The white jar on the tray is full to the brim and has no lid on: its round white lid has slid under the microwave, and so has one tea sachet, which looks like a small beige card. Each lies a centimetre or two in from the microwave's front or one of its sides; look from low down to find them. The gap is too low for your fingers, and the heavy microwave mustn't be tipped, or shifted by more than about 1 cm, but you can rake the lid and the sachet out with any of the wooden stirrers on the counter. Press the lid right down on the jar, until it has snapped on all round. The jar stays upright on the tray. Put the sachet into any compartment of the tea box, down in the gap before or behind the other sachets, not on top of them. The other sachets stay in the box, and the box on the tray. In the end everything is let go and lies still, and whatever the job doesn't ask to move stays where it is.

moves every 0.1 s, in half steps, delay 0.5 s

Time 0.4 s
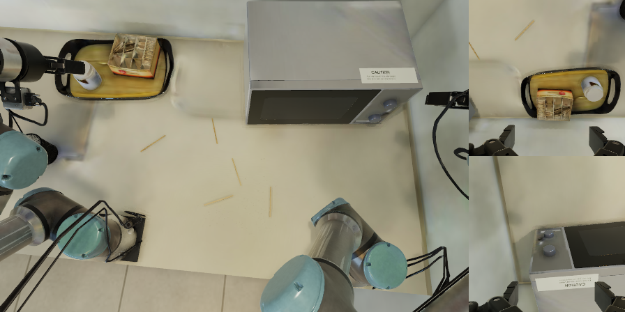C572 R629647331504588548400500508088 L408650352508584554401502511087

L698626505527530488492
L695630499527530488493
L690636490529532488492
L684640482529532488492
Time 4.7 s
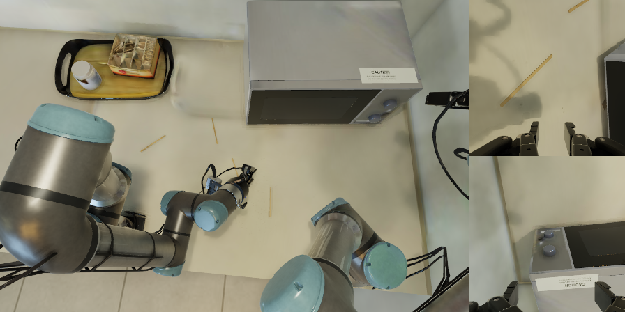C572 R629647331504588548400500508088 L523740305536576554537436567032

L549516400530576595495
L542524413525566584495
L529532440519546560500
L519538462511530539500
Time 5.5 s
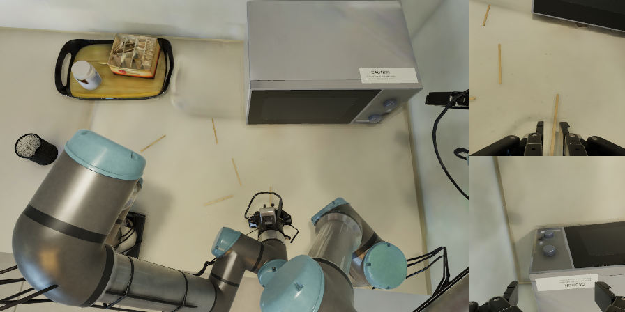C572 R629647331504588548400500508088 L537743279505578562600491503020

hold
hold
hold
hold
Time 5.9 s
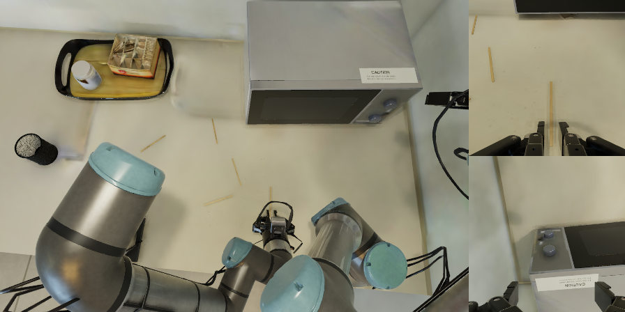C572 R629647331504588548400500508088 L538747276503577564600500496019

L500512504
L501524510
L501526510
L501526510
L499520506
L500514504
L500508502
L500504502
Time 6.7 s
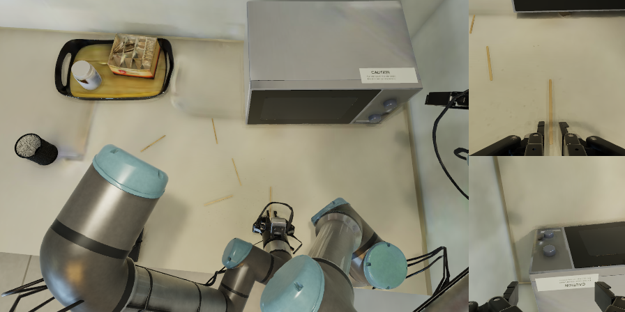C572 R629647331504588548400500508088 L538749277503577564600500495019

L500502502500500500480
L500500502500500500480
L500500502500500500480
hold
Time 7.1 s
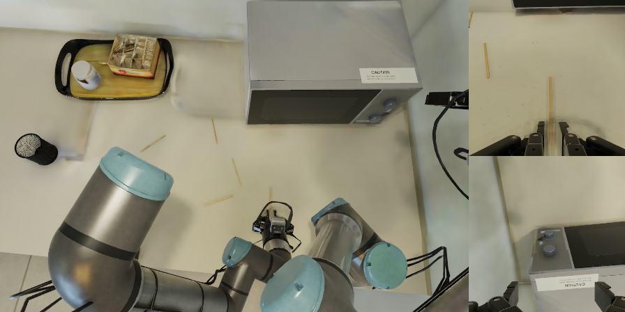C572 R629647331504588548400500508088 L538751277503577564600500495019

hold
hold
L500482504
L499464506
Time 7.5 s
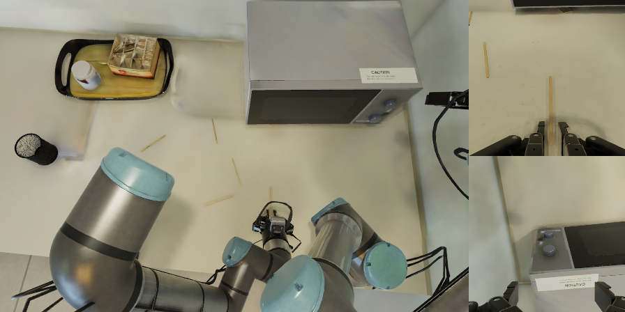C572 R629647331504588548400500508088 L538751278503577564600500495003

L492458549500506500497
L484456591500514500497
L482466641500516500497
L483474675500518500497
L505482693500504500497
L529488703500490500497
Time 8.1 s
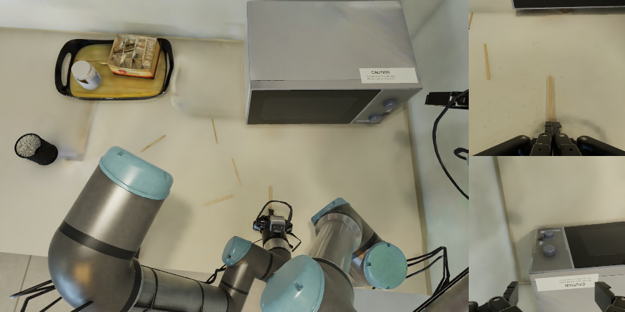C572 R629647331504588548400500508088 L538749279503577564600500495003

L558492692500474500497
L579496679500462500497
L579506653500460500497
L573514631500462500497
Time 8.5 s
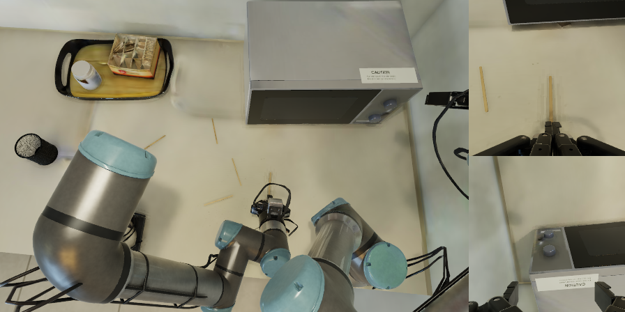C572 R629647331504588548400500508088 L536746295507577564599501489003

L552522599500472500497
L532528571500482500497
L516522544500490500497
L508516525
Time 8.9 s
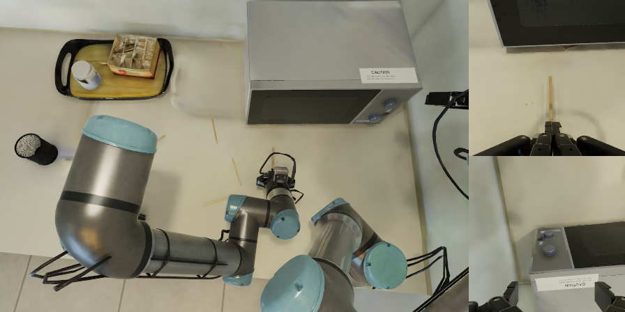C572 R629647331504588548400500508088 L543745318500577564600501500003

L505510512
L504504504
hold
hold
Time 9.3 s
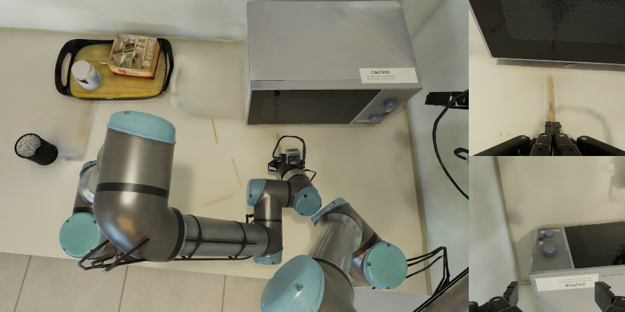C572 R629647331504588548400500508088 L549747329493577564599501511003

hold
hold
hold
L489502513500506500497
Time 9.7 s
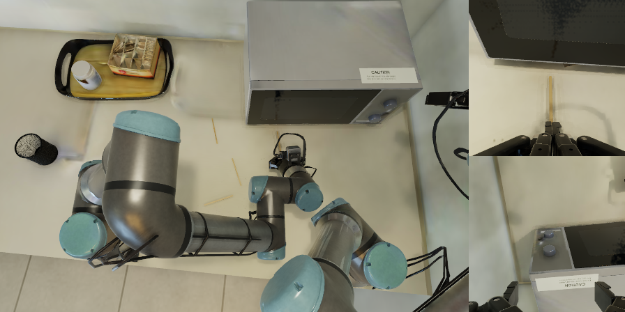C572 R629647331504588548400500508088 L549749331492577564599501512003

L480504526500510500497
L474506548500512500497
L472504564498510500497
L477504576498508498497
L483502583
L487504585
L488506587496502500497
L491506580
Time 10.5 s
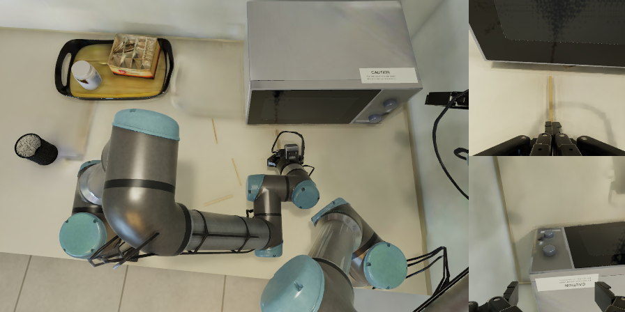C572 R629647331504588548400500508088 L547749334494577564600501508003

L494506574494500499497
L495506562
L496506550494500499497
L503504534496512502497
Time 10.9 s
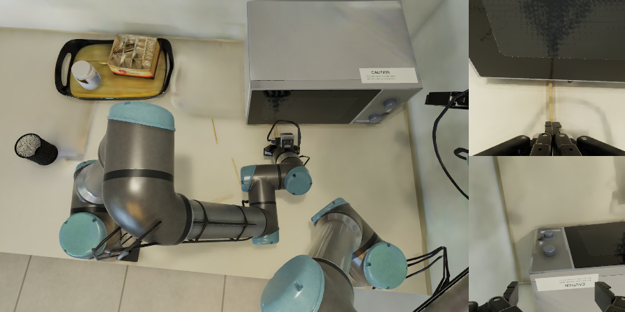C572 R629647331504588548400500508088 L545750344496577563600500506003

L510504521496526502497
L517502512498540502497
L522502504498552500497
L524502500500558500497
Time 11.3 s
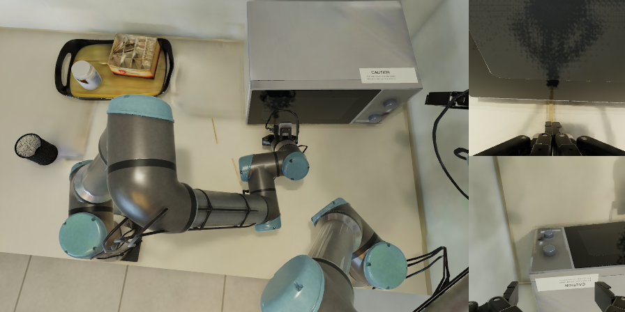C572 R629647331504588548400500508088 L545750353496579562600500506003

L526502496500562500497
L525502494500562500497
L525502494500562500497
L521502492500562500497
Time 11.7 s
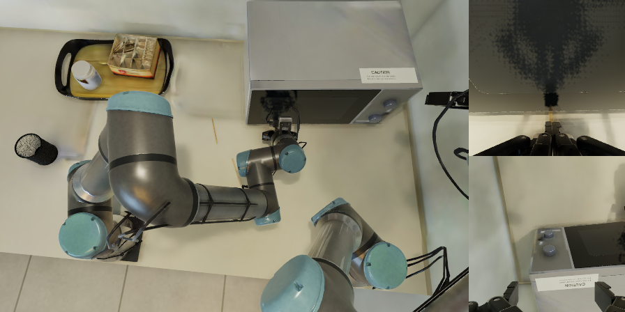C572 R629647331504588548400500508088 L546750355503580561600500495003

L521500490502562500497
L517500487502562500497
L517500483502560500497
L516500475500562500497
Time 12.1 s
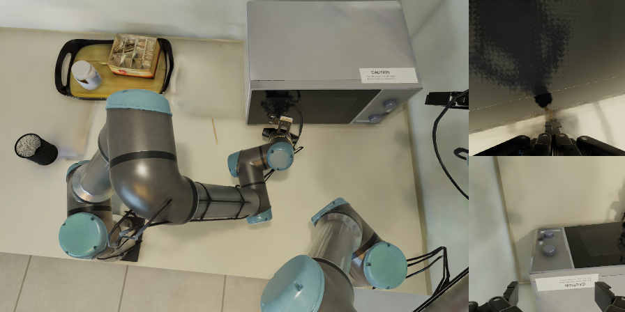C572 R629647331504588548400500508088 L550751355518580558595500470003

L517502467500564500497
L518502455500566500497
L521502446500568500497
L519502445500560500497
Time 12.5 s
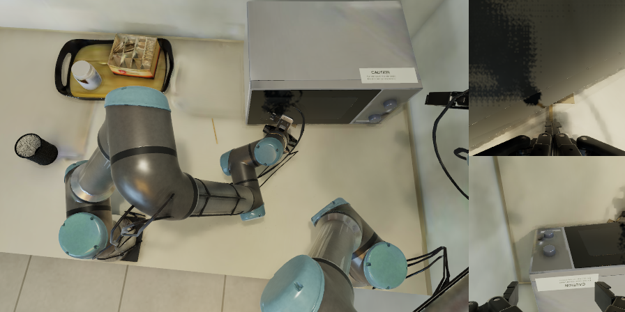C572 R629647331504588548400500508088 L553750354532580551584500446003

L516500451500552500497
L511500465500536500497
L506500476500524500497
L503502488500512500497
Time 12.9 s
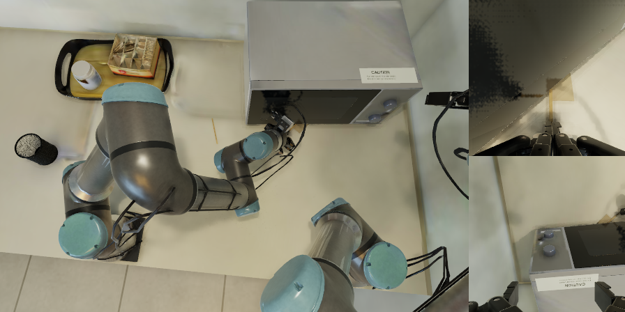C572 R629647331504588548400500508088 L555751350545580541567500426003

L501502494500506500497
hold
hold
hold
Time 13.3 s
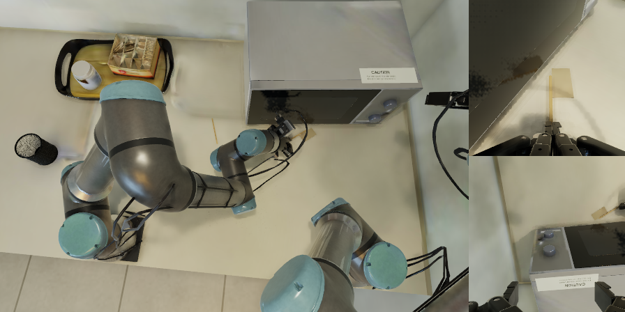C572 R629647331504588548400500508088 L557751344552580531551500414003

hold
hold
hold
hold
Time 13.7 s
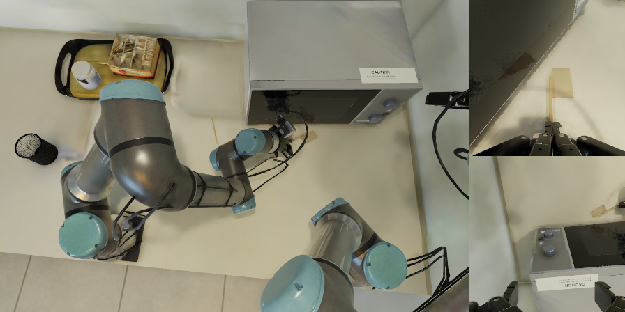C572 R629647331504588548400500508088 L557751343553579530549500413003

L486486495
L471474491
L427462488502504500497
L389454486502510498497
L346462489502516498497
L316470492502522496497
L296478494500526496497
L284482495500528496497
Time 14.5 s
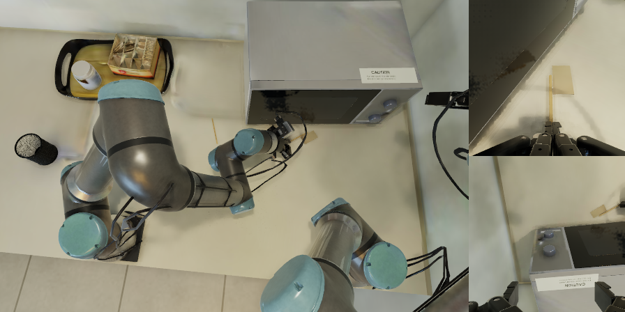C572 R629647331504588548400500508088 L555750343553580530549500413003

L280484495501528494497
L278486495503528494497
L279488507503530494497
L281490521503530494497
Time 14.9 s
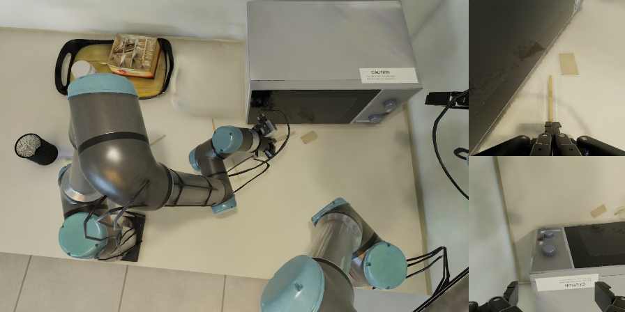C572 R629647331504588548400500508088 L536746342555579526543500410003

L315492568502528496497
L350496611502526496497
L405500646500520498497
L453502671500514498497
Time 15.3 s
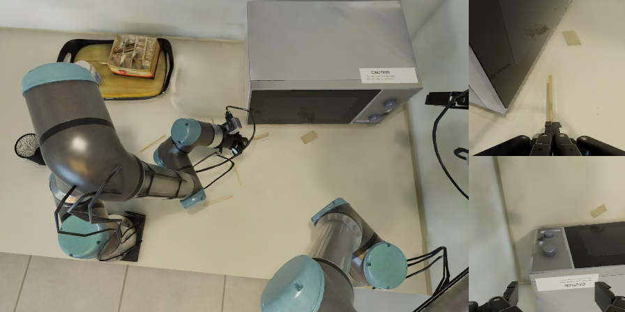C572 R629647331504588548400500508088 L509745342559578520532500405003

L486510663500510500497
L507514649500506500497
L517522608
L520528572
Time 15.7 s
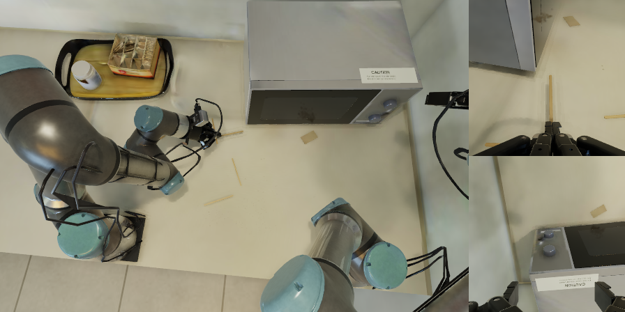C572 R629647331504588548400500508088 L488744351562578513521500402003

L516524542
L512516521
L507510511
L505504506
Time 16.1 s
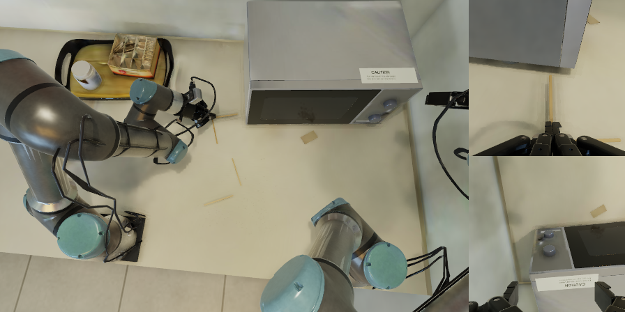C572 R629647331504588548400500508088 L486746369562578511517500401003

L504500504
hold
hold
hold
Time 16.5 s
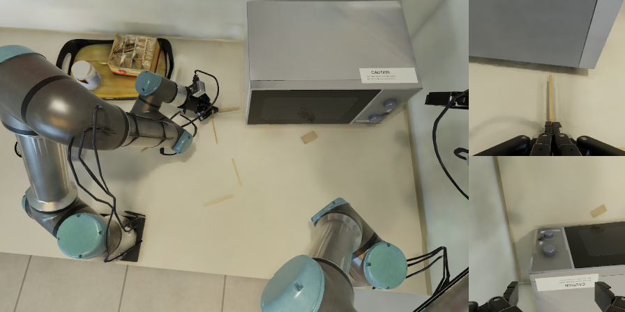C572 R629647331504588548400500508088 L488749374562578510517500401003

hold
hold
hold
L518504502
